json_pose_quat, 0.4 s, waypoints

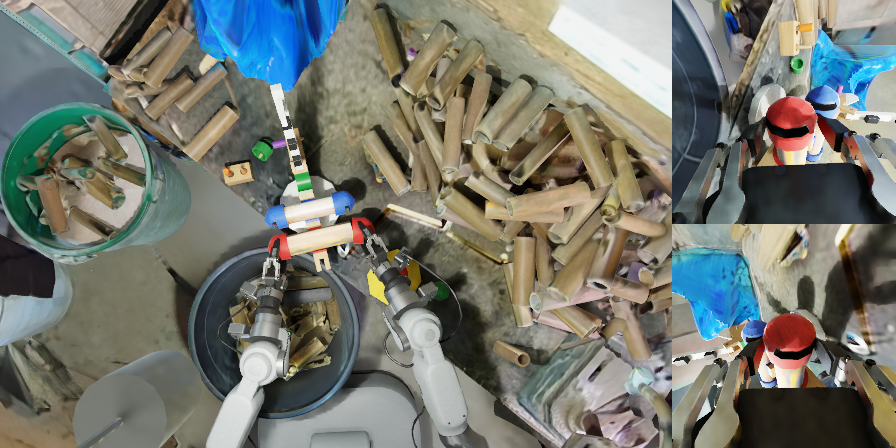R 593 -68 132, 76 43 -48, -51 -5 -86, 67. L 555 138 128, 88 -14 -45, 46 10 88, 67. Camera 518 -3 1321, 8 0 -100, -2 -100 0
{"right": {"position": [0.593, -0.068, 0.132], "rotation": [0.465, -0.696, 0.507, -0.209], "gripper": 0.067}, "left": {"position": [0.555, 0.138, 0.128], "rotation": [0.426, 0.597, 0.607, 0.307], "gripper": 0.067}}

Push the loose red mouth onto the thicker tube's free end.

{"right": {"position": [0.593, -0.061, 0.126], "rotation": [0.522, -0.706, 0.447, -0.170], "gripper": 0.026}, "left": {"rotation": [0.425, 0.597, 0.607, 0.307], "gripper": 0.026}}
